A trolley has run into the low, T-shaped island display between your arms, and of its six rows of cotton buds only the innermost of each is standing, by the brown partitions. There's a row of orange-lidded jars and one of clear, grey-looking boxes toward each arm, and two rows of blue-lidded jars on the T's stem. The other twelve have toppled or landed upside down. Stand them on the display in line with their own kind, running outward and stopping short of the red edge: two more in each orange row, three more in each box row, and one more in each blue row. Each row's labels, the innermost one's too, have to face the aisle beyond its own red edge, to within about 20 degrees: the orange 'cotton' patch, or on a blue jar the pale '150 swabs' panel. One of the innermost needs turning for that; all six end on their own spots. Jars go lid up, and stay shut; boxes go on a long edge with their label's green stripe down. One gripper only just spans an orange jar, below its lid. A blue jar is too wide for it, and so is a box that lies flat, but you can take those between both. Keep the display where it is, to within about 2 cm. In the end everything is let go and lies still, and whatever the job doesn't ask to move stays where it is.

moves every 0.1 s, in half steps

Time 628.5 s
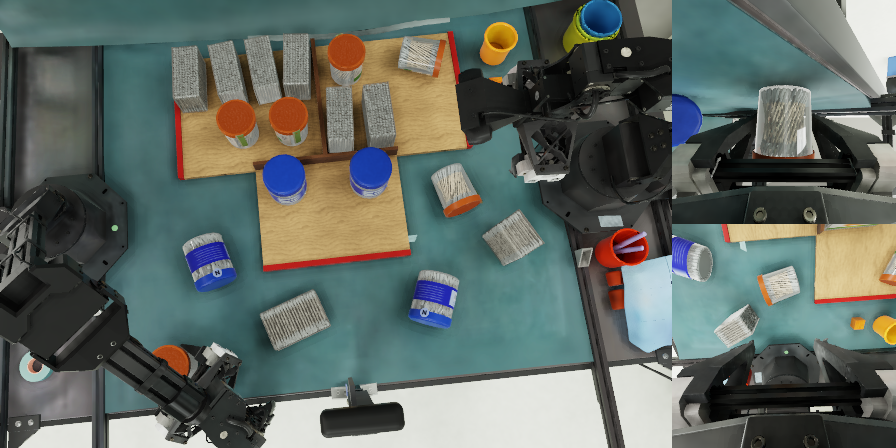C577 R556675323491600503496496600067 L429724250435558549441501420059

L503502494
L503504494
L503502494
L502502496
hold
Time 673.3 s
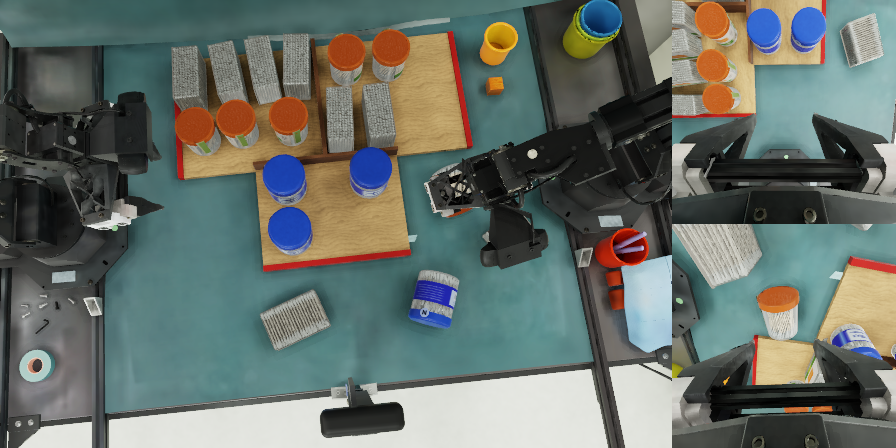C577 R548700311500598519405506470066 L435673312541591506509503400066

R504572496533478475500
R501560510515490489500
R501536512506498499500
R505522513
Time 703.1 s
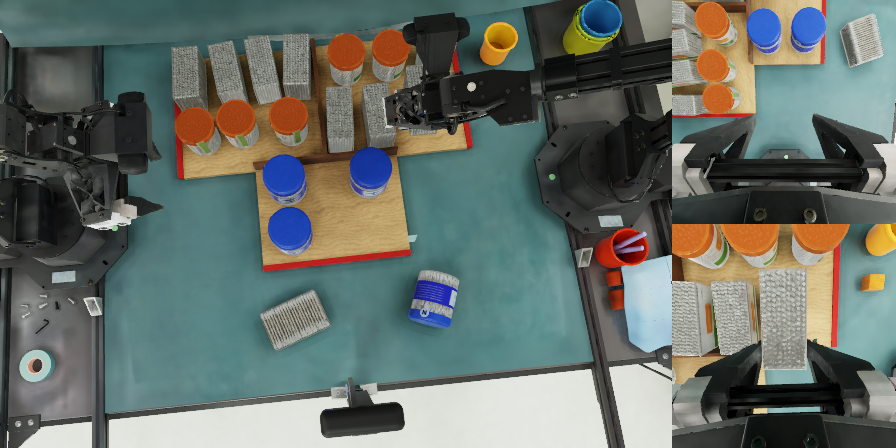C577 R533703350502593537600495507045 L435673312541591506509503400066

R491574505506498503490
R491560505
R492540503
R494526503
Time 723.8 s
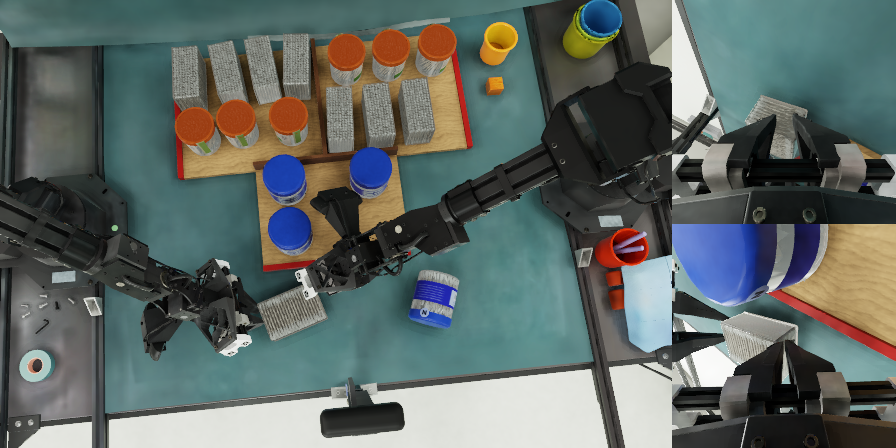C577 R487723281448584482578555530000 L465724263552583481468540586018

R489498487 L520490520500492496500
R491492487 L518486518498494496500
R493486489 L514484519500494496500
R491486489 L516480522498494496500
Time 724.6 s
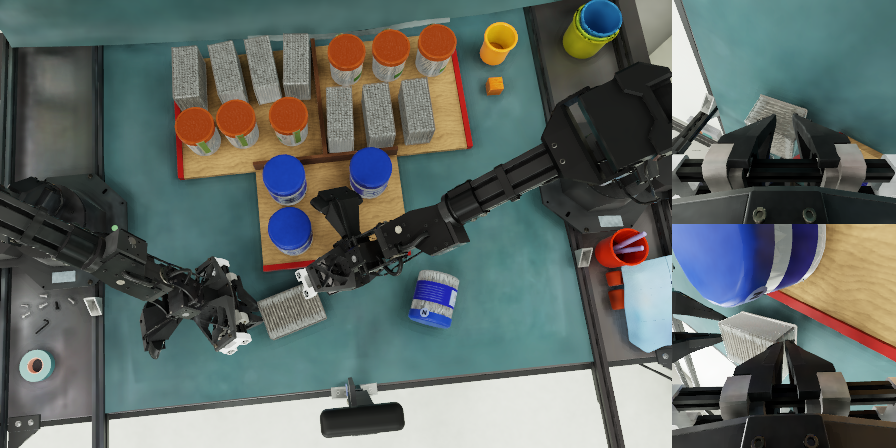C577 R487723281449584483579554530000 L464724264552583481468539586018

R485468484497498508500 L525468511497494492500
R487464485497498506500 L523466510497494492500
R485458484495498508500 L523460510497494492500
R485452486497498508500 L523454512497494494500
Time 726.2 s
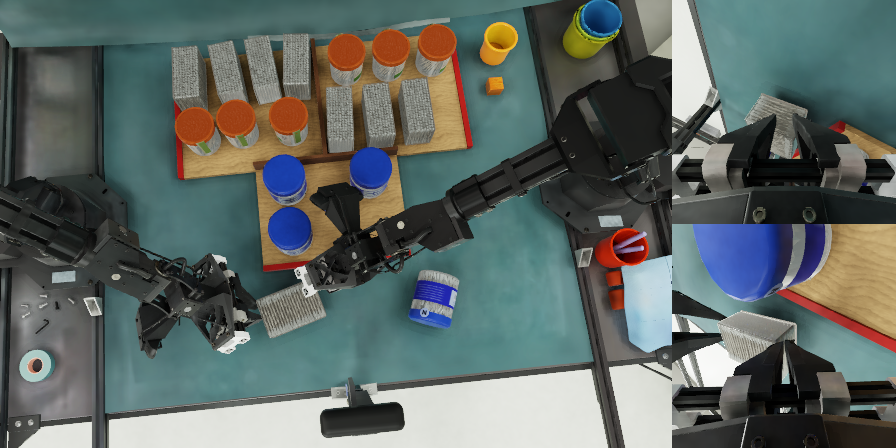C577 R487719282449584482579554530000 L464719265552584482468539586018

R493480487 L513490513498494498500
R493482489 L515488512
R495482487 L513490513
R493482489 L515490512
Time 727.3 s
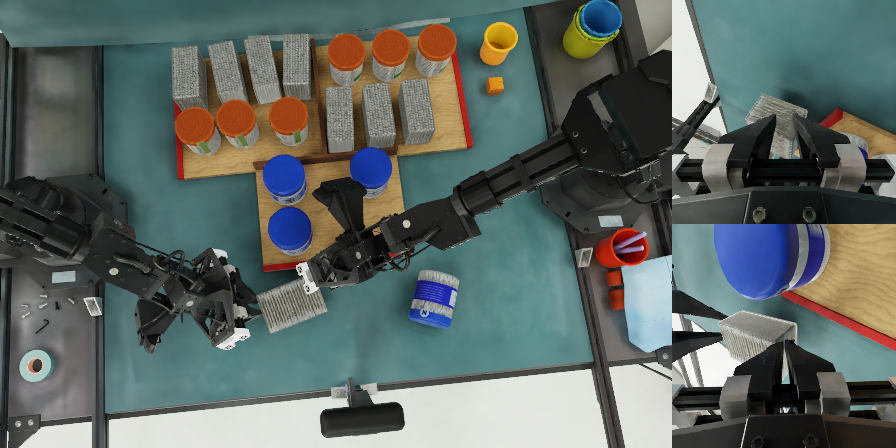C577 R488714284448584487579554531000 L465715267551585485469534589018

R528418517525502511500 L552408543522498498500
R535426511535502511500 L556418542530500503500
R539434508541502512500 L557428538536502506500
R542444500545504512500 L559440530542504506500
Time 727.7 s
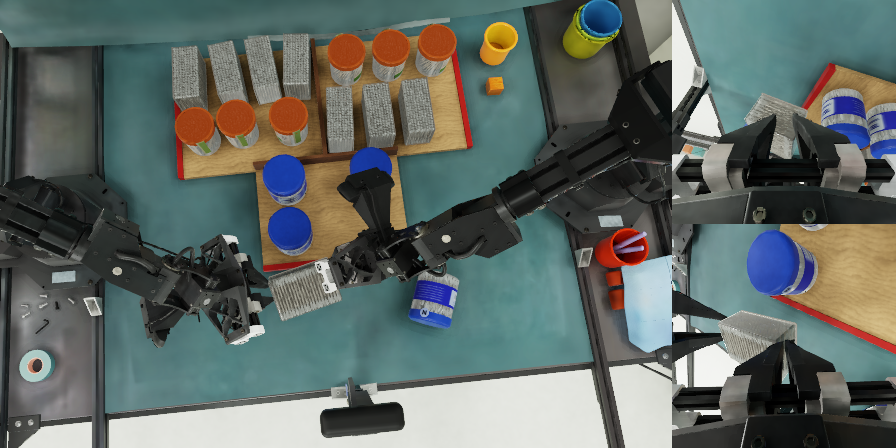C577 R495702287444582507578550538000 L472705272546589500470515594018

R543452496547504513500 L562448524546506507500
R540464484549504513500 L561454514546508505500
R534472481549504513500 L561458512548510505500
R534480477551504513500 L560466506548510505500
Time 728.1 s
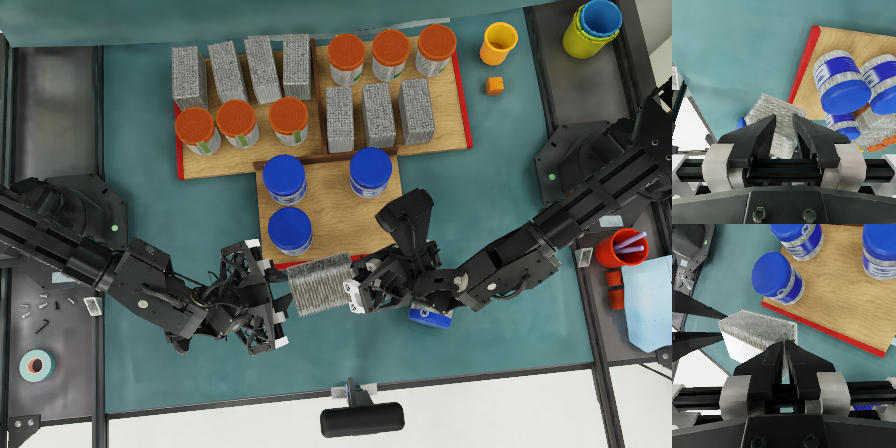C577 R504695285440574531577543546000 L479700273540589522475487596018

R533488475551506511500 L558470502548510507500
R529498473551508513500 L555476495548510507500
R525502470551508513500 L553480491550510505500
R522512464551508513500 L552488485550512505500
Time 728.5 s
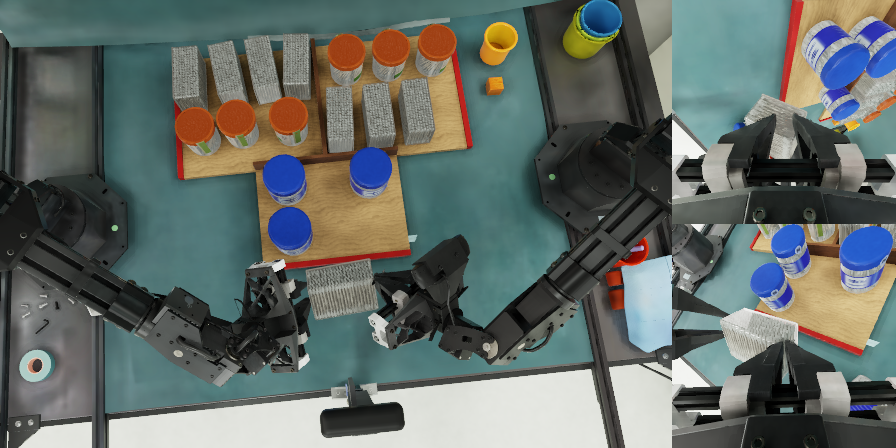C577 R512694279439559553578533553000 L486701271535583544483460590018

R520518464553508515500 L550496479550512505500
R514530461551508515500 L545506472546512505500
R508540461549508515500 L544512466544512504500
R500544462539508514500 L534516463536510502500
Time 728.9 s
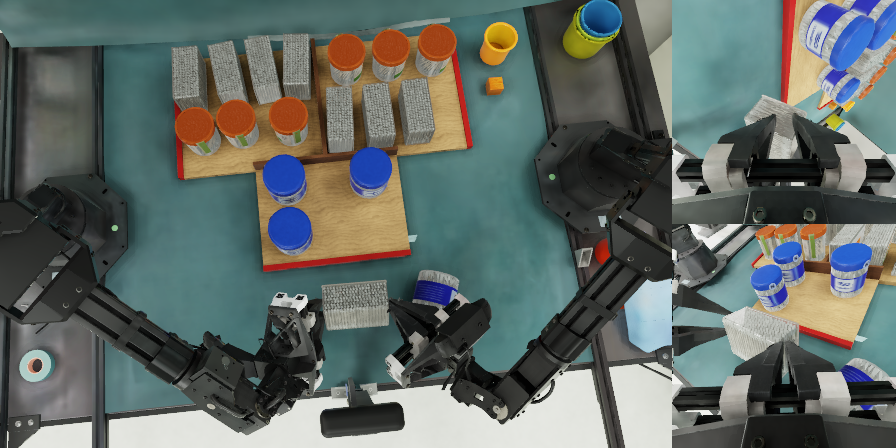C577 R517700269439539569579522558000 L490708266532571562491437577018

R491544467533508513500 L527518467530508499500
R484544474525506511500 L521516468522508498500
R480542478519504510500 L517514470517506496500
R479538492513504509500 L514514481511506495500
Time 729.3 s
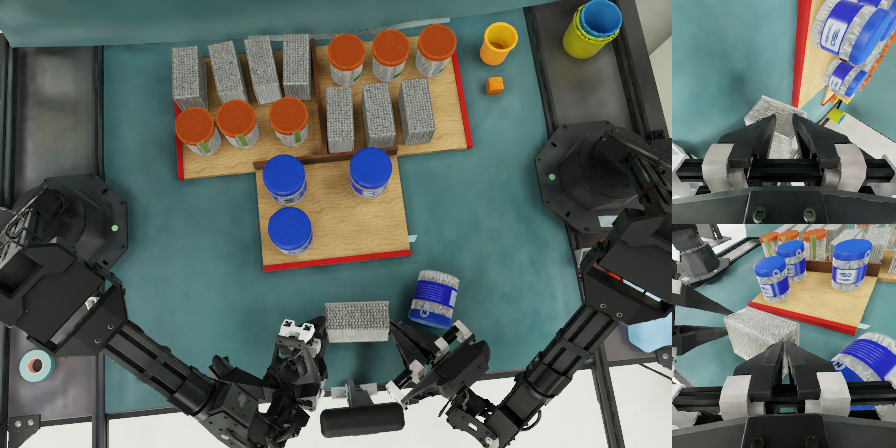C577 R518709262439529574579517559000 L491716260532564570495428569018

R480538502509504507500 L511516493509506495500
R481532508507504507500 L514510499505504494500
R483528512505502507500 L516504502503504494500
R485518511505502507500 L519494496503504492500
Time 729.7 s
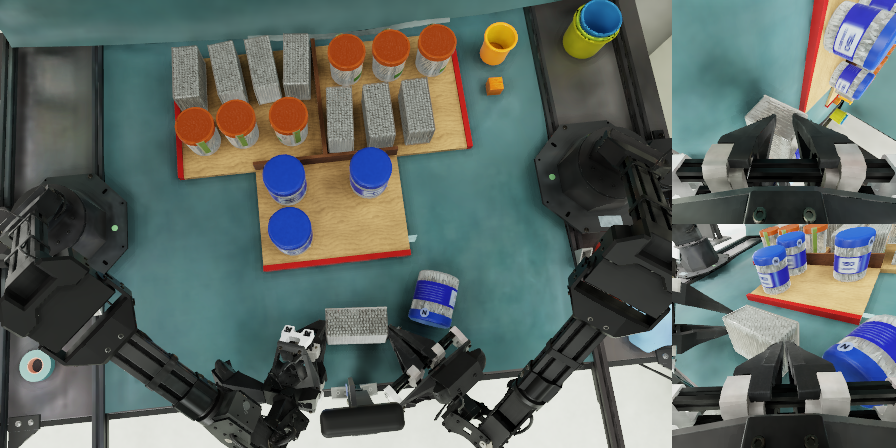C577 R518714261439527575579517559000 L490721259532563571495426568018

R483514506503502506500 L521488490501504492500
R484510502503504506500 L522488484501504494500
R484508502503504506500 L520484482501504494500
R482508500504504504500 L520484480501504492500
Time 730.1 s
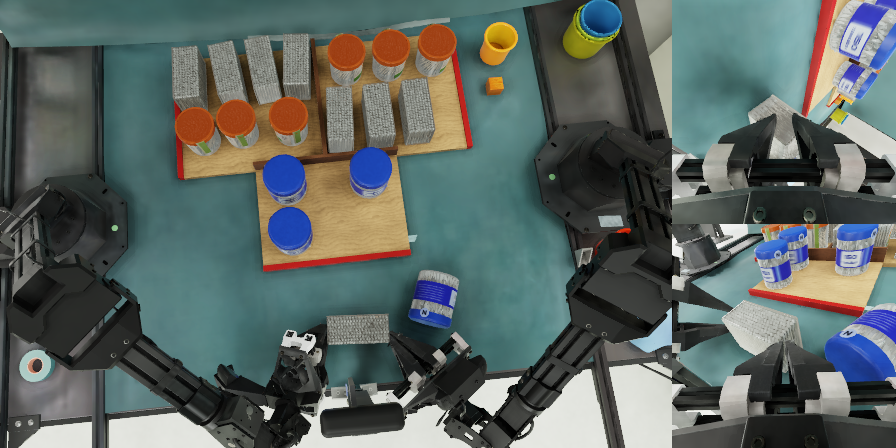C577 R518716258439527574579517559000 L491723258532562571495426567018

R482510502504504504500 L518488476501504494500
R479508510506504505500 L516486479501506494500
R478504518506504505500 L517482486499506494500
R480504522506504503500 L515480487499506494500
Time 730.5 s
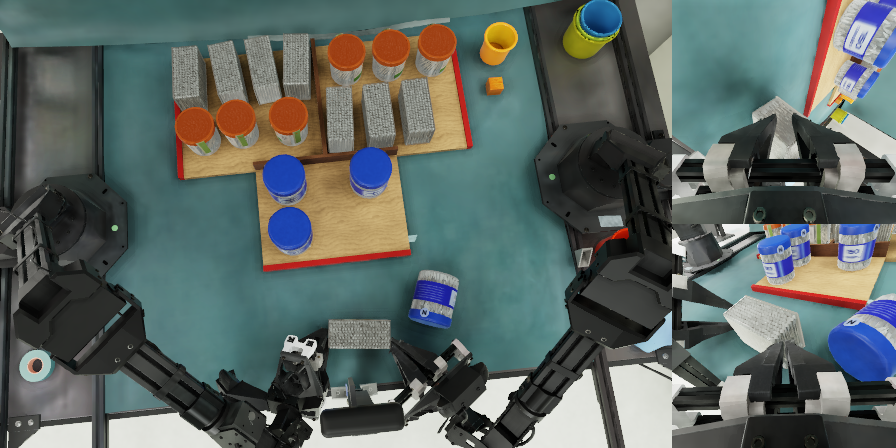C577 R519717256438527574579518559000 L491724256532562572494426567017

R480502522506504505500 L515480489499506494500
R480502522506504505500 L515482491499506494500
R478502524506506505500 L515480489499506494500
R478502522506504505500 L515480491499506494500
R480500522506504505500 L515480489499506494500
R480502522506504503500 L515480491499506494500
R478502524506504505500 L515480489499506494500
R478502524506504505500 L515482489499506494500
R478502524506504505500 L515480491499506494500
R478502524506504505500 L515480489499506494500
R506490521506504505500 L488466481498508496500
R532478517506502503500 L460452474500508496500
R529450515506502503500 L462410476499512490500
R519422508504502504500 L473372473496516483500
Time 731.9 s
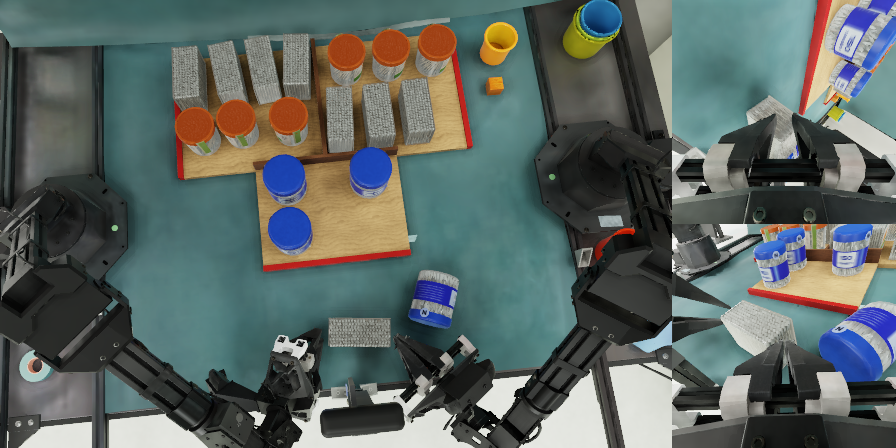C577 R521714257439527574579517559000 L488718256535561571494426567017

R517408514505502490500 L488394483484530460500
R518404526505502474500 L494432495474542441500
R531412553507500448500 L494468495456550439540
R542424579511498429500 L494484495445554448540
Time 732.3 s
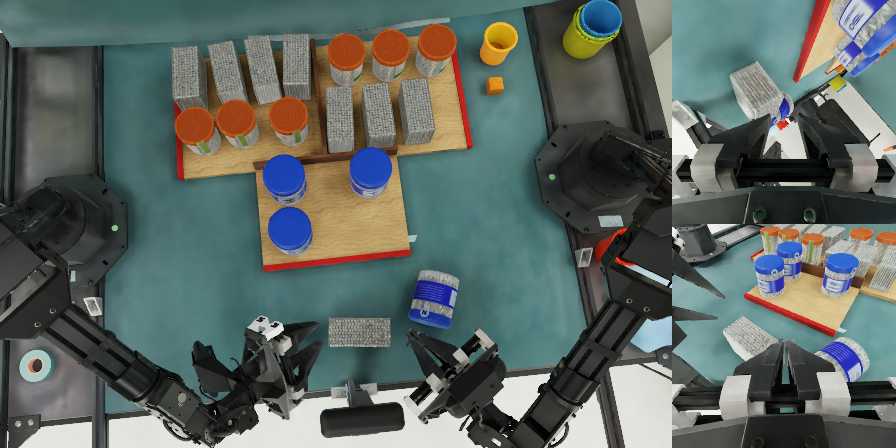C577 R524699260444538573578495562000 L489709256567556548486446583040

R548436599508494420540 L496496496431548465536
R553448610506490418540 L498504502424542480517
R559454614498486417540 L506512505430530495506
R565458615492482419537 L508518499439522504500
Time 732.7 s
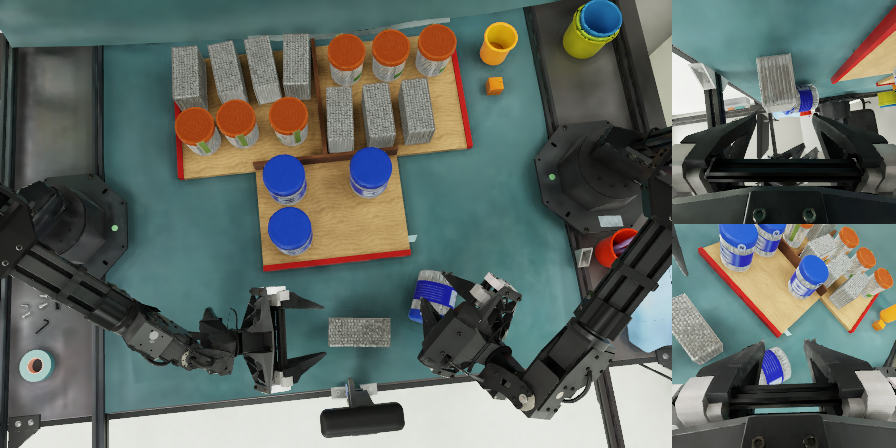C577 R532689277463563569557457570050 L491711257580560506499491600066

R569460619480478422523 L517520492467514505500
R570462623471476425510 L525522488490512501500
R572466626462474436500 L516514485500508500500
R576468626453474443500 L508506483502506498500
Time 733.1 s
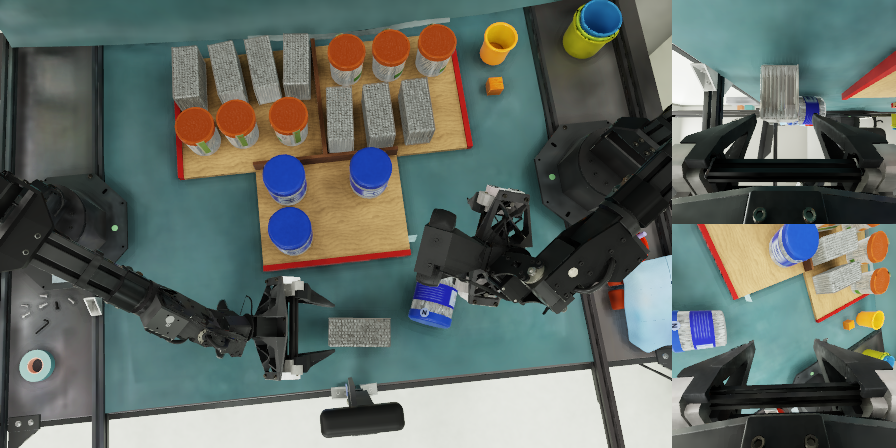C577 R542681298485587548519455587066 L494715258578562497503500600066

R575474620448476461500 L501496486
R571478616446482473500 L499494486
R559484594453486487500 L499492488
R549492575458492496500 L499492488
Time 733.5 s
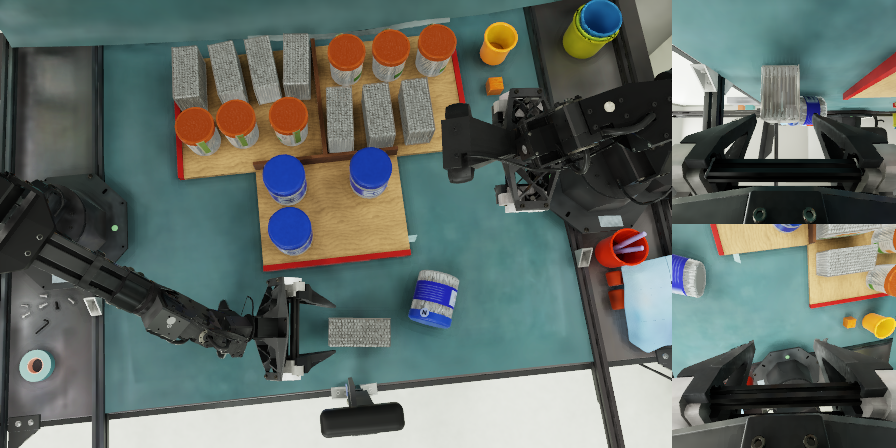C577 R552675318491598516499484599066 L494715257578562497503500600066

R533502548470494497500 L499494486
R522508526478494498500 L499496490
R511514509488496495500 L499496492
R508518503495500491500 L498498496
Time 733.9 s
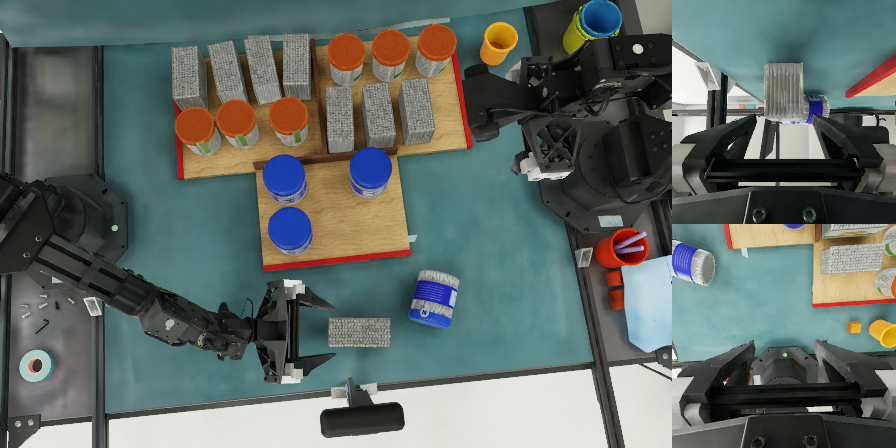C577 R556673323487599504495496600066 L494715256579561497504500600066

R504518500499502490500
R502518498499502490500
R502518498499502488500
R502518498499502488500
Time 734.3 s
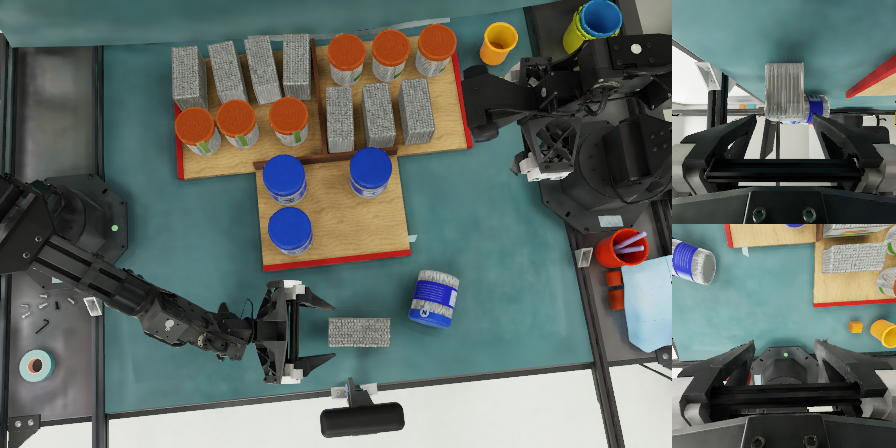C577 R556674323488599503495496600066 L494715256579561497504500600066

R504514500499502490500
R502510502
R502504500
R502502500
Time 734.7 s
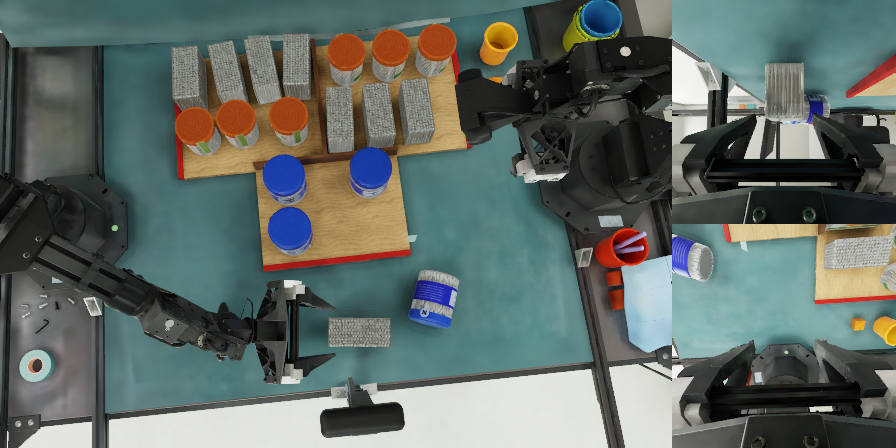C577 R556675323491600503495497600066 L494715256579561497504500600066

R500502500
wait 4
L522518498
L546536499
L556552502
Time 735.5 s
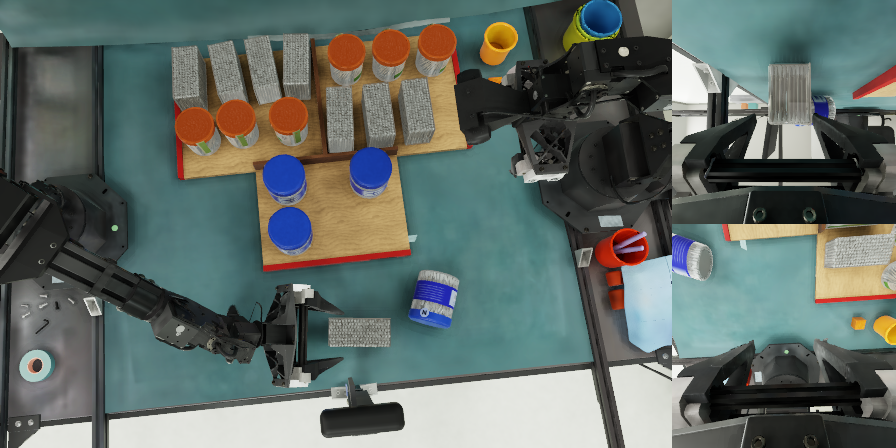C577 R556676323492600503495497600066 L499718255579561496505500600066

L558552508500500504500
L548540507
L538532504
L520520504
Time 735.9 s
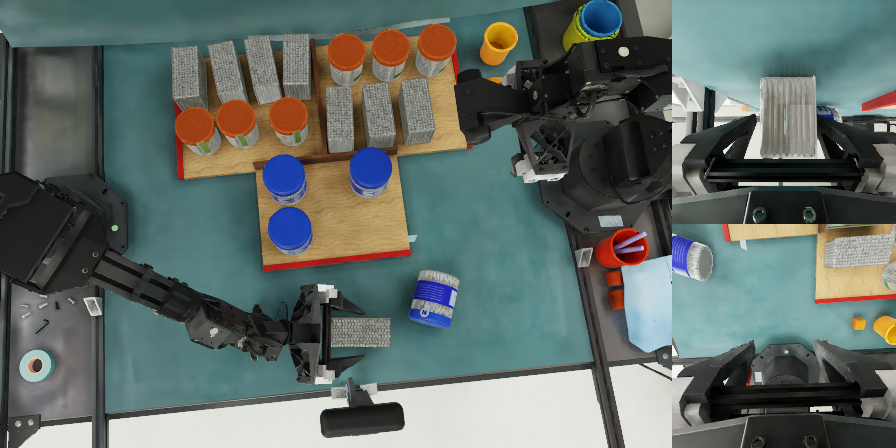C577 R556676323492600503495497600066 L506724255579562495506500600066

L505510507
L499504506
L499504506
L501502506500498500460
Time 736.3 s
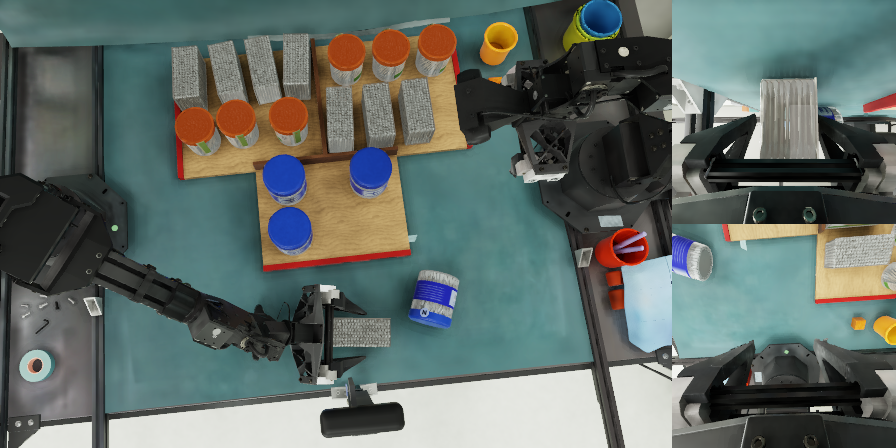C577 R556676323492600503495497600066 L507724255579562495506500600059

L499504506500498500460
L499504506500498500471
L499504506500498500480
L499504506500498500480
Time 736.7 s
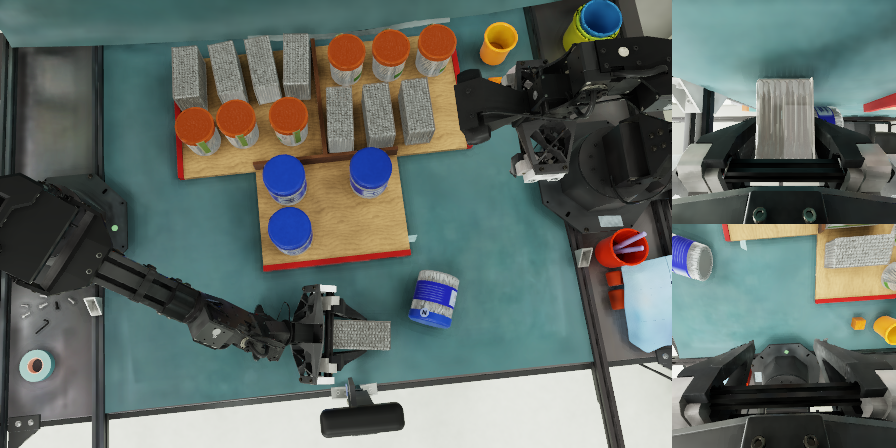C577 R556676323492600503495497600066 L507724255579561495506500600045

L499506506500498502480
L500504504
L498504502
L498504504
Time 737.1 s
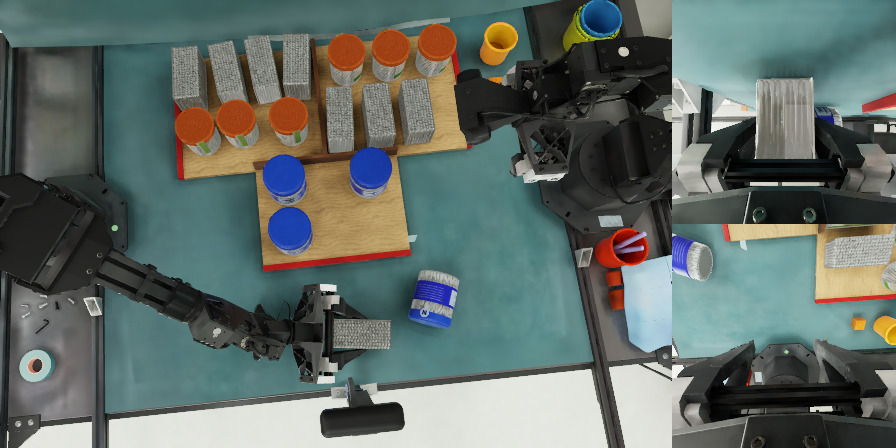C577 R556676323492600503495497600066 L507724255579561496506500600045

L498504502
L500504502
L500502502
L500502504
hold
L498504502
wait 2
L500476500500500498490
L502450498
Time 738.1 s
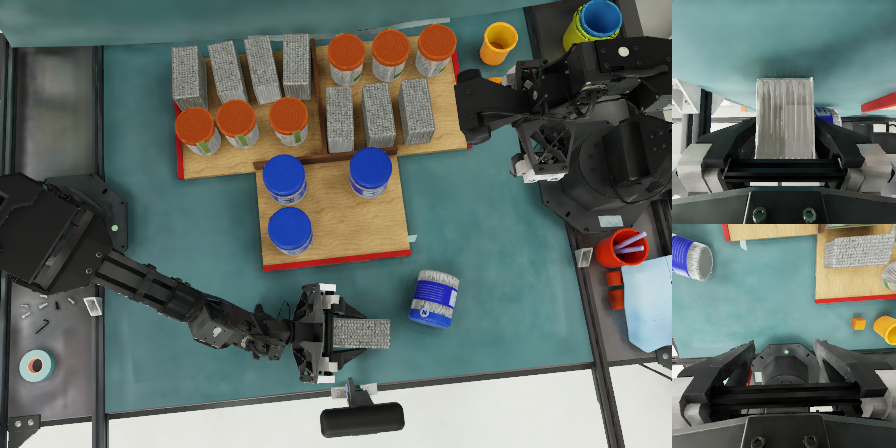C577 R556676323492600503495497600066 L507724256578563496505499600046

L499440510490492495490
L498434518483484492490
L496430524473476489490
L498426524465468489490
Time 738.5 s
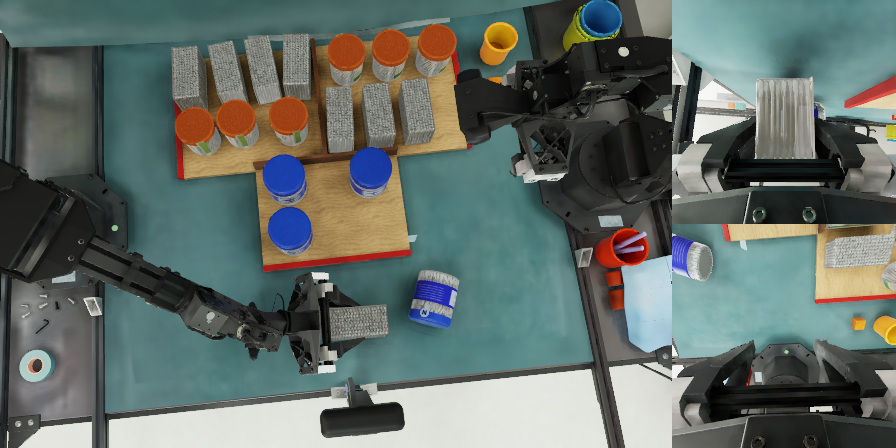C577 R556676323492600503495497600066 L506718260578562499493510599045

L493424525455460488490
L491424525447454487490
L486432523443452486490
L484438519441450488490
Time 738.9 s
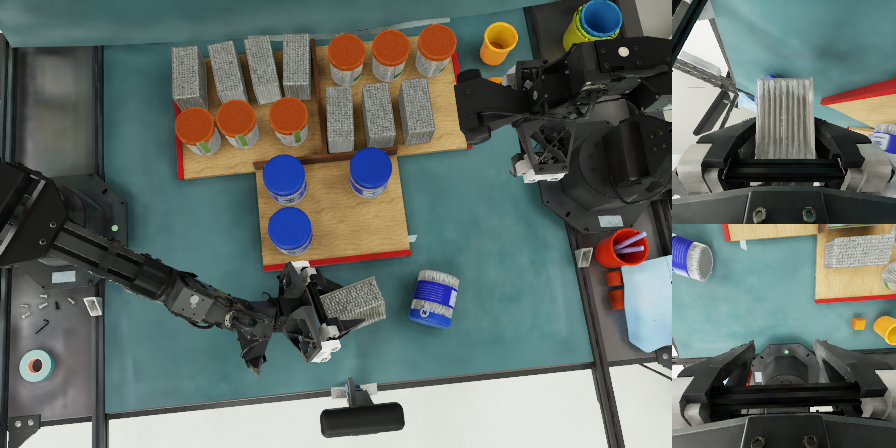C577 R556676323492600503495497600066 L504709267581559504466541585045

L483444514441452488490
L481450512441450488490
L479454508441452488490
L478456504441452488490
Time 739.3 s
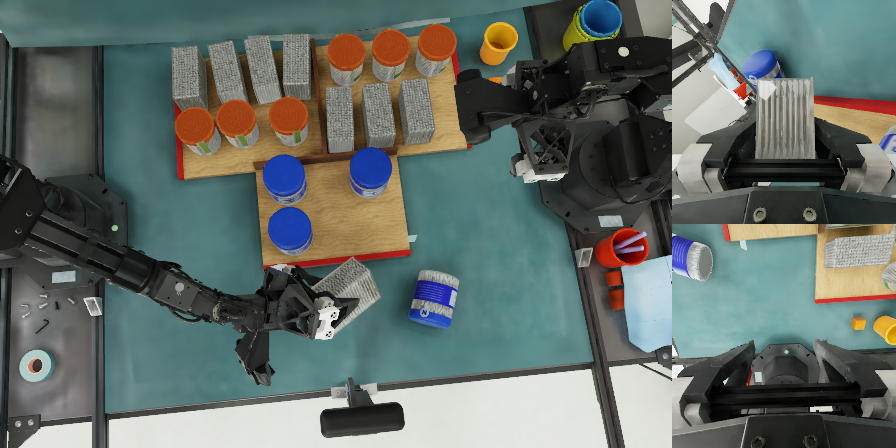C577 R556676323492600503495497600066 L501703272581558510445568549045

L478460500441452488490
L476464496439454490490
L475466489439454488490
L475468489439452488490
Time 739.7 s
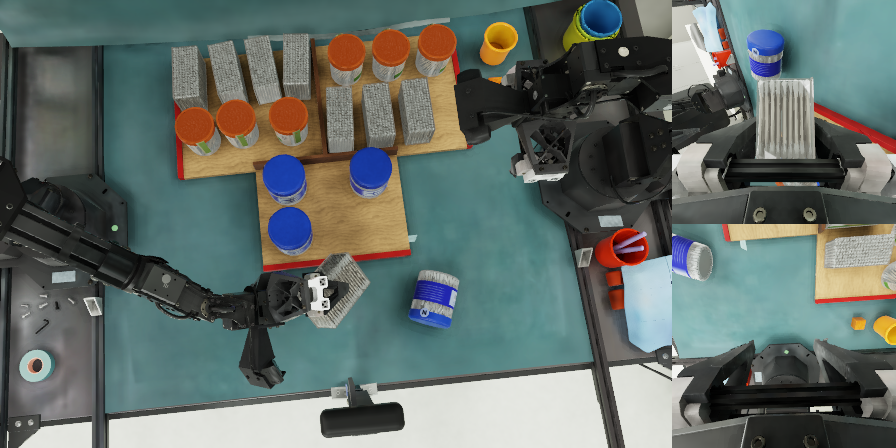C577 R556676323492600503495497600066 L497701276580559515440580501045

L475472487441452490490
L475474487441454490490
L475480486441452490490
L476480484441452490490
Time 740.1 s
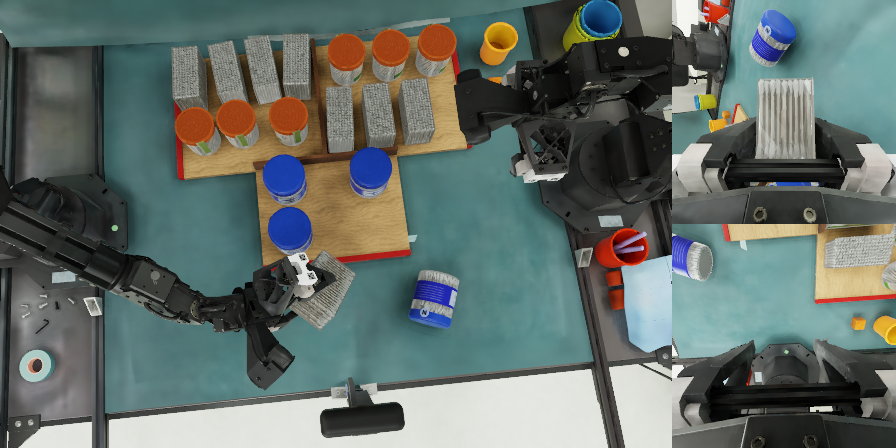C577 R556676323492600503495497600066 L492700277576562519451574454045

L474484479443452490490
L474486479443452490490
L476488476444450493490
L479490472444450493490
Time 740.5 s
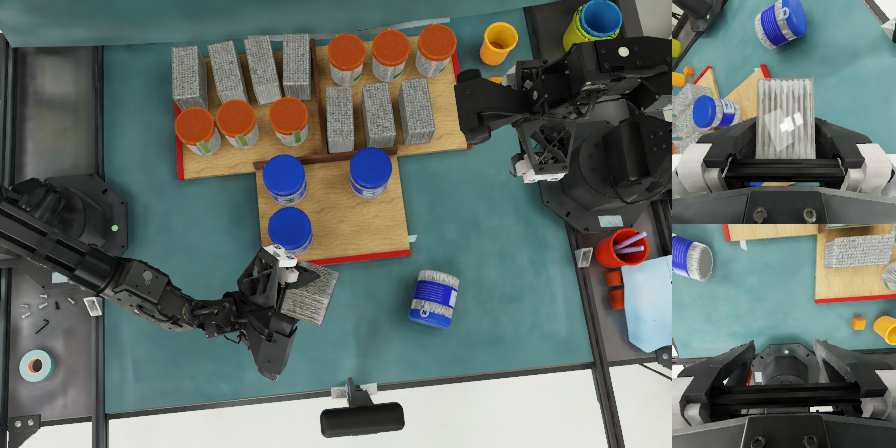C577 R556676323492600503495497600066 L487703277571567522476552418045

L479498466444448493490
L482504462446448495490
L482514456450446497490
L483524452452446499490
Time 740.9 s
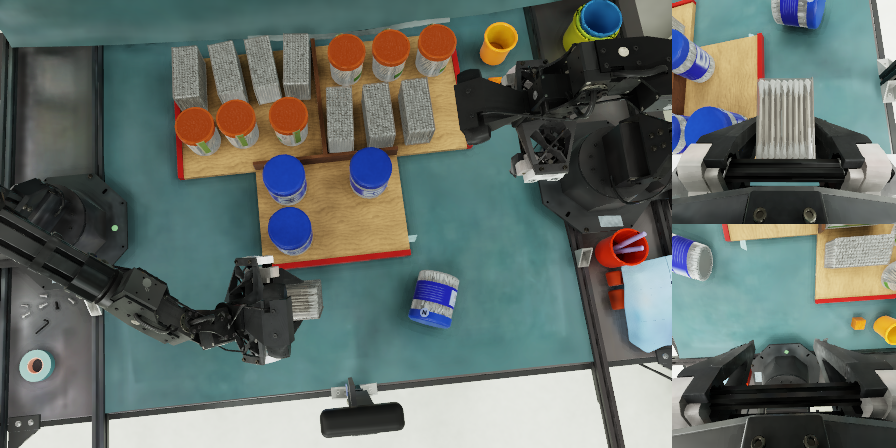C577 R556676323492600503495497600066 L481707274563574524511522403045

L486538442460452500490
L490548435466458503490
L493550447480476502490
L495550465492490501490
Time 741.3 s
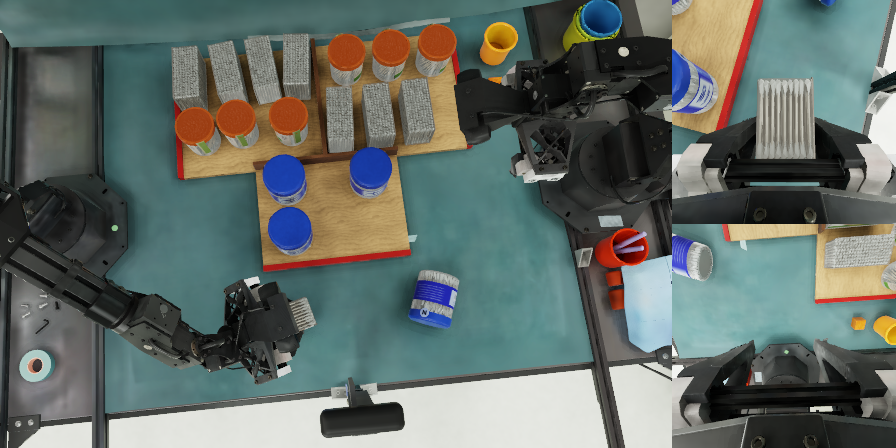C577 R556676323492600503495497600066 L477718267555580525536505407045

L500540478
L502528484
L506510482502506498490
L506500482500506498490
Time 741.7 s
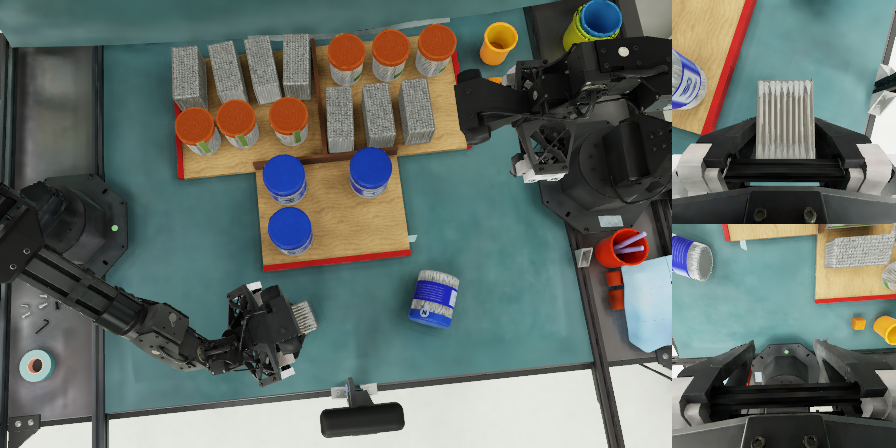C577 R556676323492600503495497600066 L478722266555580525538503407045

L504500482500506498490
L502500484500506498490
L502500484
L501500486
L501500486
L501500486
L501500486
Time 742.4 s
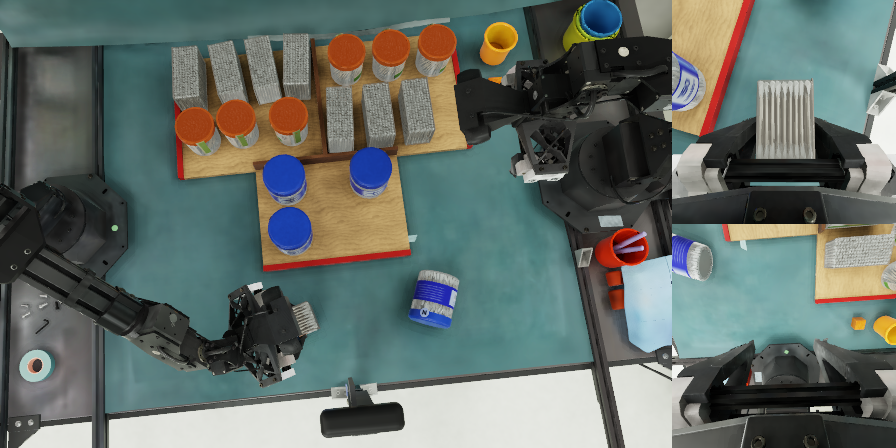C577 R556676323492600503495497600066 L478722266555580525537503407045

L499502486
L499500490
L499500490
L499500490
L497500490
L499500492
L499500490
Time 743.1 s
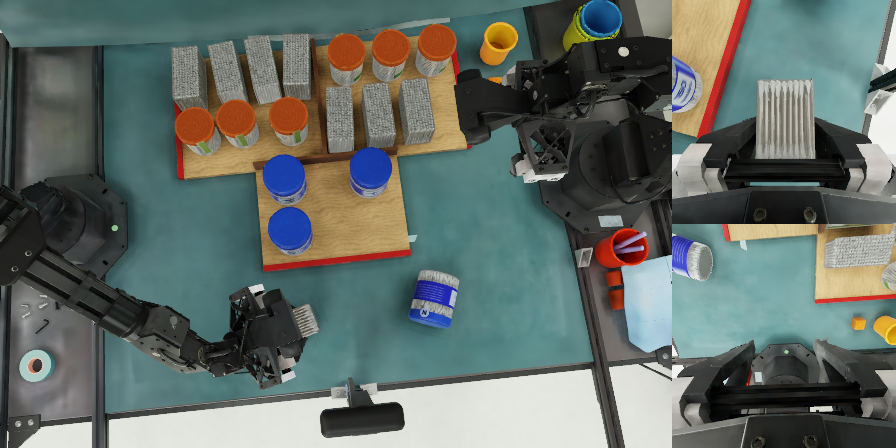C577 R556676323492600503495497600066 L479722265556579524536503407045

L499502494
L496502496
hold
hold
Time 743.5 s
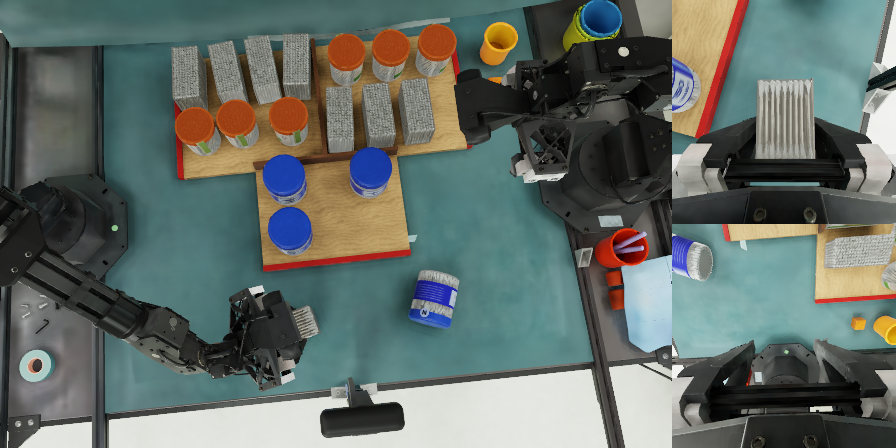C577 R556676323492600503495497600066 L479722264556579524535503406045

hold
hold
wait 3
L500500500500500500514
L498502502502500500506
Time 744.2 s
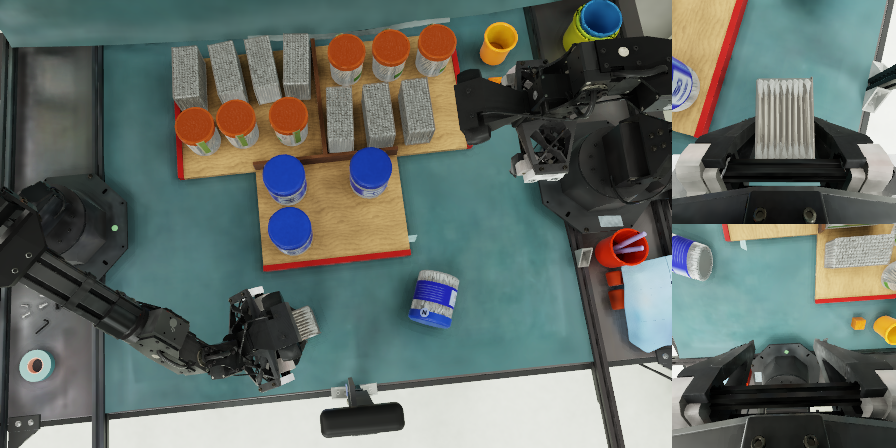C577 R556676323492600503495497600066 L478723263556579524535503406050

L500498502
L503494508
L505494511
L505494509
L505494509
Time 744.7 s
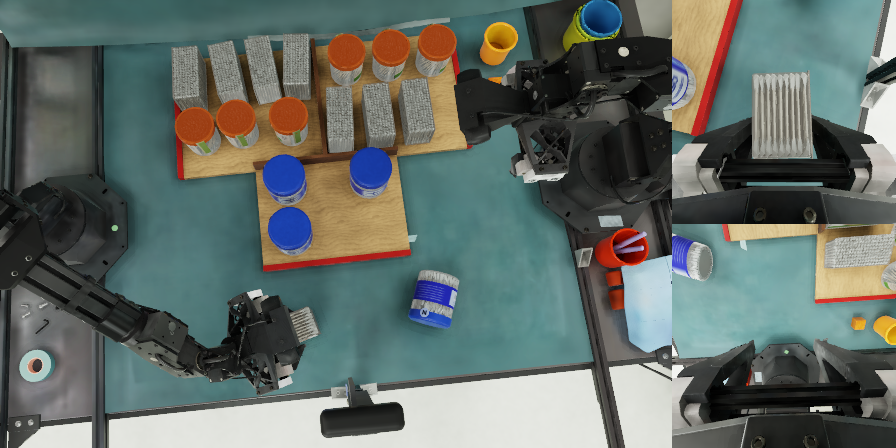C577 R556676323492600503495497600066 L478723263556579524534504406051

R471498491502498504500 L490472503
R443498484501496508500 L472452497
R405500466502492516500 L457432486
R384502452502488520500 L450426477
